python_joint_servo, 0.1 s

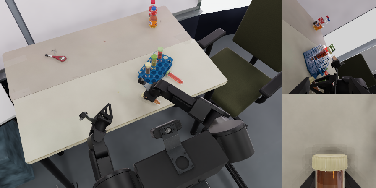R joints -32 24 38 -80 -37 4 65, 523 -145 25, 41 26 -88, 54 -84 1, 28. L joints 4 -6 -4 107 72 3 -37, 452 104 180, 79 -62 1, -31 -39 87, 43. Camera -170 208 1205, 51 -23 -83, -42 -91 0
right.servo_j([-0.565, 0.417, 0.660, -1.388, -0.644, 0.069, 1.139])
right.gripper.move(0.028)
left.servo_j([0.063, -0.106, -0.073, 1.874, 1.253, 0.049, -0.651])
left.gripper.move(0.043)

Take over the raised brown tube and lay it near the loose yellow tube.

right.servo_j([-0.574, 0.403, 0.672, -1.344, -0.635, 0.082, 1.108])
right.gripper.move(0.012)
left.gripper.move(0.044)
